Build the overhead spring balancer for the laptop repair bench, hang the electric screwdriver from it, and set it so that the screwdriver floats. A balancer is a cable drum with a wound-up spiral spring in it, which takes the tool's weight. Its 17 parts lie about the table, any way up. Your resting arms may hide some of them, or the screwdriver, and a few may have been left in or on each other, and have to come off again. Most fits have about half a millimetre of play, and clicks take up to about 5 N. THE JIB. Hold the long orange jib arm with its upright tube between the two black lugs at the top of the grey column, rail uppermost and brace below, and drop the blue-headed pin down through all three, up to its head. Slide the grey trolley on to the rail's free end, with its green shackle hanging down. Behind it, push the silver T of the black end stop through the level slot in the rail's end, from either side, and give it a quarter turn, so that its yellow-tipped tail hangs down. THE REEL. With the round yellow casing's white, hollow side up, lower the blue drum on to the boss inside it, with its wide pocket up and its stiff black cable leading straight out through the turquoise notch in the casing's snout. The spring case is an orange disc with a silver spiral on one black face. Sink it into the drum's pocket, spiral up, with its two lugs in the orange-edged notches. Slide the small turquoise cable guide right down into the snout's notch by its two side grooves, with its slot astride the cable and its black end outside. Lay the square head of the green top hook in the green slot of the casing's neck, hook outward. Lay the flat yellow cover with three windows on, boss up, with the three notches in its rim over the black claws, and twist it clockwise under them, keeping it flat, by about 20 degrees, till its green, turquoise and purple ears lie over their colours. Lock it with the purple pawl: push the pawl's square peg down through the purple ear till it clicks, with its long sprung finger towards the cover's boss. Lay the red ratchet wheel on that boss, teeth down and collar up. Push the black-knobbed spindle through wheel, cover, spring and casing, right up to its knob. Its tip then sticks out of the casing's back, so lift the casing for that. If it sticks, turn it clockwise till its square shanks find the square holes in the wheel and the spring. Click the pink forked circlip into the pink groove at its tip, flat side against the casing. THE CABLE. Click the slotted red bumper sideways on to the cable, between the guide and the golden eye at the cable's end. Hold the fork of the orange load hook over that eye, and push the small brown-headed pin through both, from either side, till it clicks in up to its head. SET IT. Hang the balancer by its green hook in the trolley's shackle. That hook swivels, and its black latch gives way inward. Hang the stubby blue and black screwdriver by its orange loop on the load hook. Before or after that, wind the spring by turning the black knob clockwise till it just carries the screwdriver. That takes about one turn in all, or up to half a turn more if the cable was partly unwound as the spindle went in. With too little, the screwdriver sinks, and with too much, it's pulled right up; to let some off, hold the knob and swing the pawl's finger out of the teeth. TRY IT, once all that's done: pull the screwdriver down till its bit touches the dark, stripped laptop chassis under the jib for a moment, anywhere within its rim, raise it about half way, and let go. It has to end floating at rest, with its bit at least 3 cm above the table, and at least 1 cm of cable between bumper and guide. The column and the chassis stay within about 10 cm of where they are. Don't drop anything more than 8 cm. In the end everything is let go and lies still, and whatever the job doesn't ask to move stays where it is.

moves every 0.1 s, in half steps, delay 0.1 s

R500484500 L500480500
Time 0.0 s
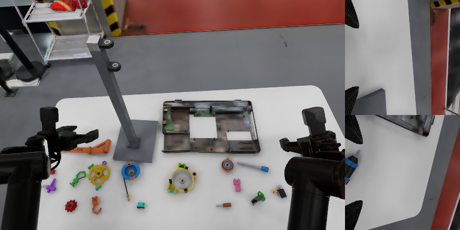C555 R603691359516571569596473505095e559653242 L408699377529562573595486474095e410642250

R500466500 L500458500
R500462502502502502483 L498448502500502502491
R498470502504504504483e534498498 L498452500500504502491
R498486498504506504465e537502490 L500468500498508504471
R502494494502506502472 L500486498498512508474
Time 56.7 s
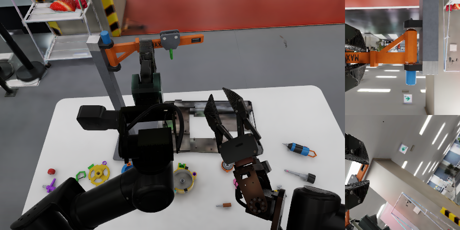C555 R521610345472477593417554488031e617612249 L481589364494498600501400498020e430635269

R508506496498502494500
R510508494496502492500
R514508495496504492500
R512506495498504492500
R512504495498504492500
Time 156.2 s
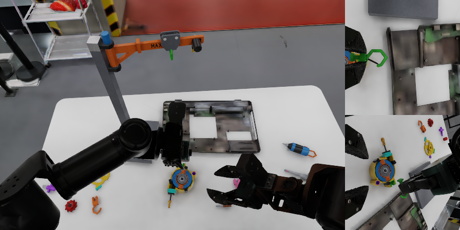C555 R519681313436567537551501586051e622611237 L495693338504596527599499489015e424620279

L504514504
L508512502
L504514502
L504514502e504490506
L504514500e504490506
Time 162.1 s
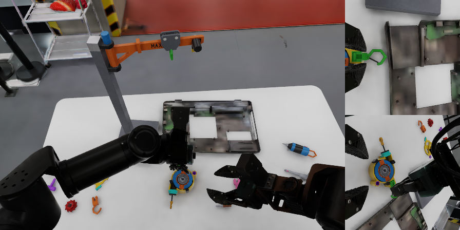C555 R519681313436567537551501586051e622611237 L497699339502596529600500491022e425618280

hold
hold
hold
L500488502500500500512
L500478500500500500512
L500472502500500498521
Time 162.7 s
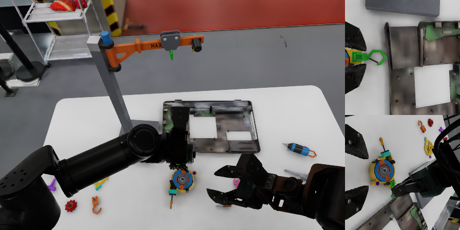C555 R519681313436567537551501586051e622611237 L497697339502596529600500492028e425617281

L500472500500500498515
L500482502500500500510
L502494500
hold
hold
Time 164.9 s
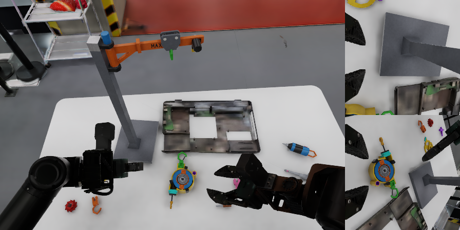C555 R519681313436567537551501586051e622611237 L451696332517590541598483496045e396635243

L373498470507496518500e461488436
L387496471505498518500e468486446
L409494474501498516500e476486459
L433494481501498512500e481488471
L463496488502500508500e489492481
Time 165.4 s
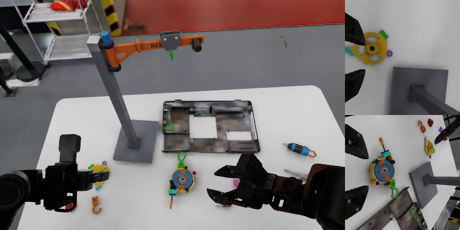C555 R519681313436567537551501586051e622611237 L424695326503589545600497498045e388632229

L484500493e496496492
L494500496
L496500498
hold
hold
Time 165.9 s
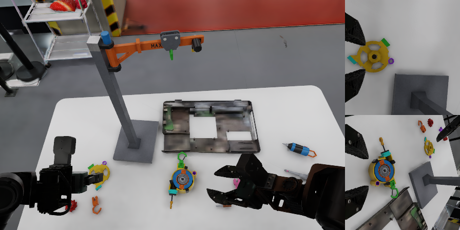C555 R519681313436567537551501586051e622611237 L420694325501589546600500498045e386632228

hold
L498520510
L499538520
L503544520
L505536520
L503530518
L503522514
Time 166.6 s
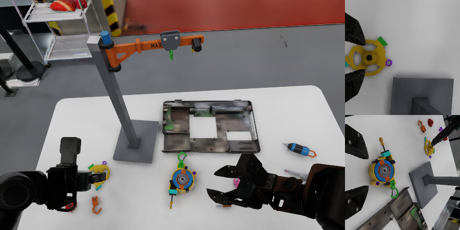C555 R519681313436567537551501586051e622611237 L420703329501589545600500498045e389634230

L502518510
L502514510
L502514508
L502512508
L502510506
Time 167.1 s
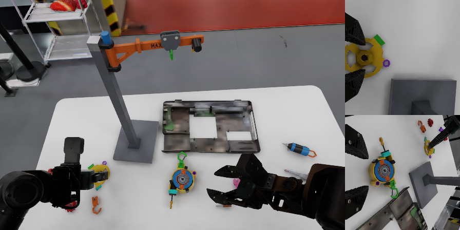C555 R519681313436567537551501586051e622611237 L420707331501589545600500498045e390635231

L504508506
L504510508
L502506506500500500460
L502502502500500500460
L502500502500500500464
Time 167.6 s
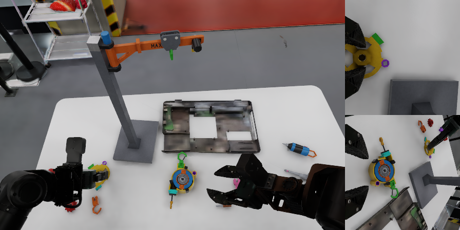C555 R519681313436567537551501586051e622611237 L420709332500589545600500498035e391635232

L502500500500500498468
L502500500500500498468
L500500500500500500468
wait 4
L500500500500500500514
L500500500500500500514
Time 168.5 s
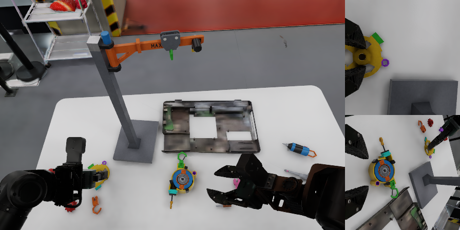C555 R519681313436567537551501586051e622611237 L420709332501589545600500498033e391635232

L500500500500500500512
L500500500500500500506
hold
hold
hold
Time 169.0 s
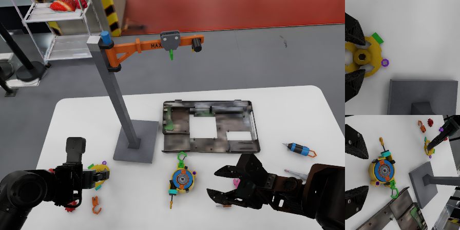C555 R519681313436567537551501586051e622611237 L420709332501589545600500498045e391635232

hold
L500496498
L500492496
L499470486
L497452476
L497450478
L497456478
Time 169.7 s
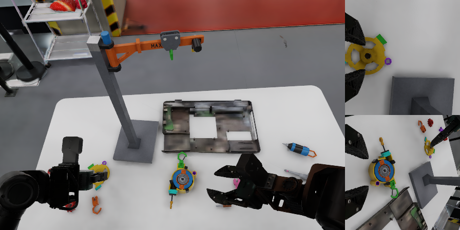C555 R519681313436567537551501586051e622611237 L421702329501589545600500498045e389634230

L497474488
L496490498
hold
hold
L498516508
L497530516
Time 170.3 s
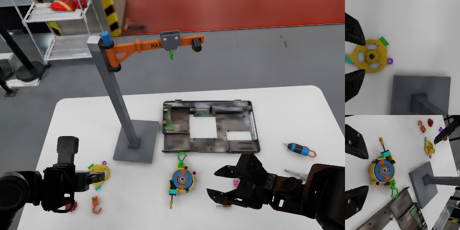C555 R519681313436567537551501586051e622611237 L420698327501589545600500498045e388633229

L501526512
L501520512
L499518514
L499518512
L502514510500502500500
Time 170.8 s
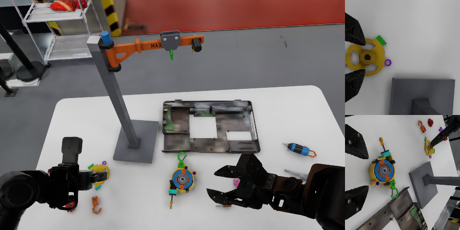C555 R519681313436567537551501586051e622611237 L420705330501589545600500498045e390634231

L502514510
L500510508
L500510508
L500510508
L502510508
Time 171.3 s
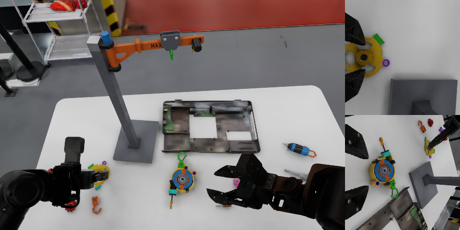C555 R519681313436567537551501586051e622611237 L420708331501589545600500497045e391635232

L502504504500500500460
L502500502500500500460
L500498502500500500464
L500502500500500500473
L500502500500500500473
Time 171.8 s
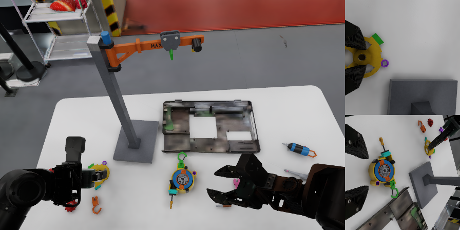C555 R519681313436567537551501586051e622611237 L420708332501589545600500497028e391635233

L500502500500500500473
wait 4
L500482500
L500464500
L506442504
L510432506
L538446504502506498490
L560462503502512498490
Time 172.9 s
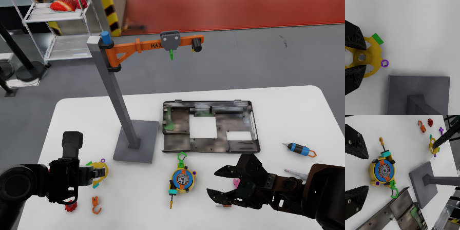C555 R519681313436567537551501586051e622611237 L422699331501590544600500497028e391634234

L556476499502510500490
L556482499502508500490
L568486495500510498490e509500518
L578486496500514498490e511500523
L544490498502508500490
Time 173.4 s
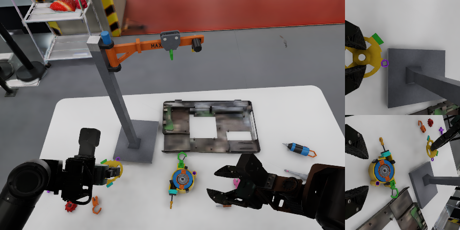C555 R519681313436567537551501586051e622611237 L437695330505590544599500488028e394636238

L548490498502508500490
L560488495500510500490
L580486494500514498490
L546488500502508500490
L548488498502508498490e507498516
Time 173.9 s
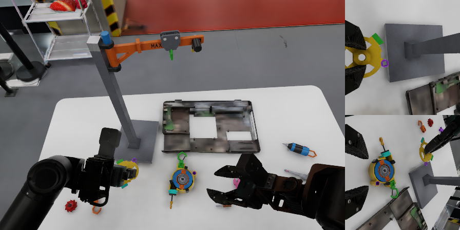C555 R519681313436567537551501586051e622611237 L451694328509590543598500480028e399638243

L560488497502510500490e513498523
L574486493502512500490
L548488496500508498490
L548488498500508498490
L558488499502508500490
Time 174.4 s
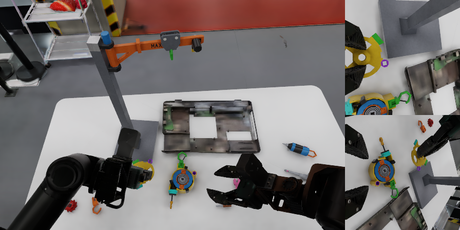C555 R519681313436567537551501586051e622611237 L465692327512590543596500473028e404639248

L578488492500512498490
L546492496500508500490e509492522
L544490498502508500490e507488524
L556488497502510500490
L576486492502512498490
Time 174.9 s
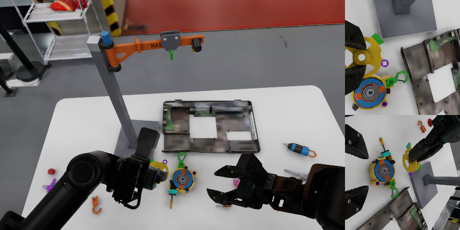C555 R519681313436567537551501586051e622611237 L479690326515590542594500466028e409639253

L546490496502508500490
L538496498500506500490
L542500500500506500490e515490523
L548500496500508498490e513490523
L534500500502506500490
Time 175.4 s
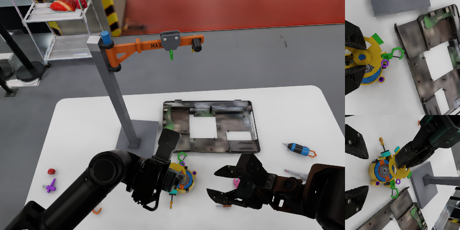C555 R519681313436567537551501586051e622611237 L492690324519590540591499459028e416640258

L522498501
L514506501
L506512504
L506514500500502500490e494494506
L506512498e494492506
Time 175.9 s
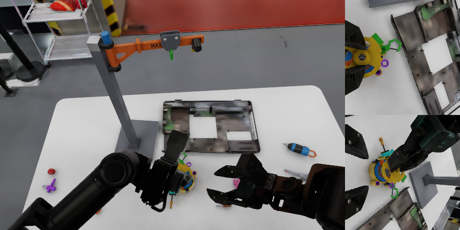C555 R519681313436567537551501586051e622611237 L497692324520589541590500457028e418639260

L502510502
L504510502
L504510500
L504506498
hold
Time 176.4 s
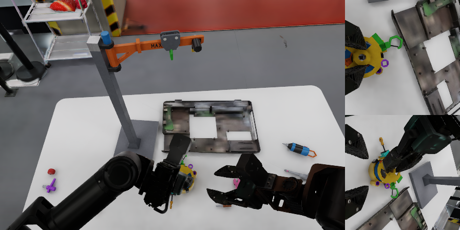C555 R519681313436567537551501586051e622611237 L498695324520589541590500457028e418639260

hold
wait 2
L500502500
L498506500
L500508500
L498510500
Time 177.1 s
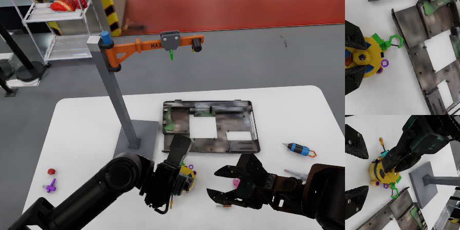C555 R519681313436567537551501586051e622611237 L498696324520589541590500457028e418639260

L498510498
L498510498
L498508498
L498506500
L498504500
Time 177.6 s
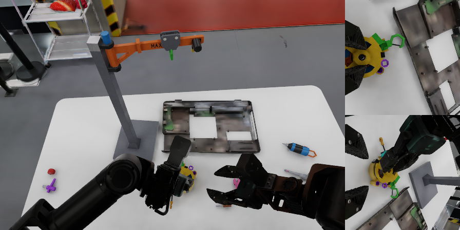C555 R519681313436567537551501586051e622611237 L498698324520589541590500457028e418640259

L496504500
L498502498
L498502498
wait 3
L498504498
L500506500
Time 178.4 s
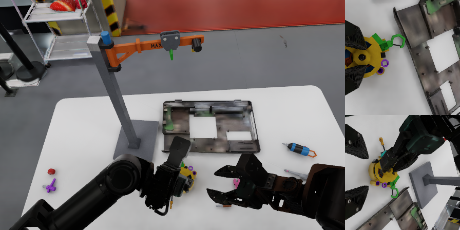C555 R519681313436567537551501586051e622611237 L498698324520589541590500457028e418640259

L500506500
L500504500
hold
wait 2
L500504500
L500510500
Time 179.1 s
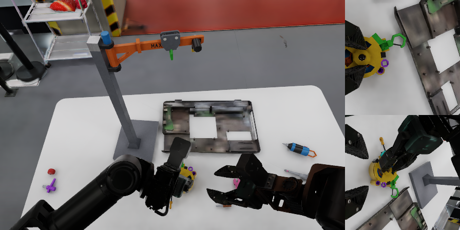C555 R519681313436567537551501586051e622611237 L498699323520589541590500457028e418640259

L500508500500502500514
L500502500500502500513
L498500500500500500511
L498500502500500500505
hold
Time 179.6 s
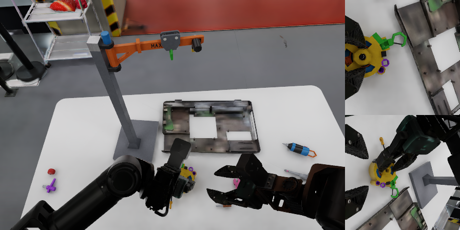C555 R519681313436567537551501586051e622611237 L498701323520589540590500456039e418640258

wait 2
L498494502
L498490500
L500478500
L502466500502500498500
L502474502506500496500
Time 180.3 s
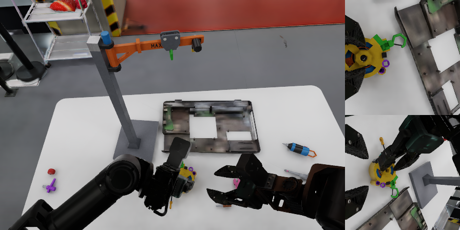C555 R519681313436567537551501586051e622611237 L498698323520589540590500456039e417640258

L500488500510500494500
L498500494510500494500
L498504490508500494500
L498506490514500493500
L496506490519500489500
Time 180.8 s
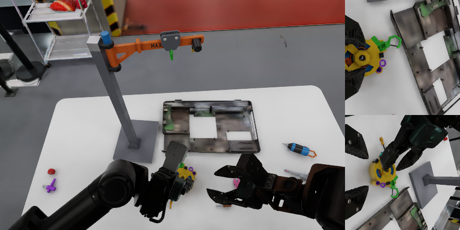C555 R519681313436567537551501586051e622611237 L497695323524584549590500456039e413641253

L497512482525502487500
L495514480529502485500
L495520470529502485519
L495520472529502485519
L499516474514502491515
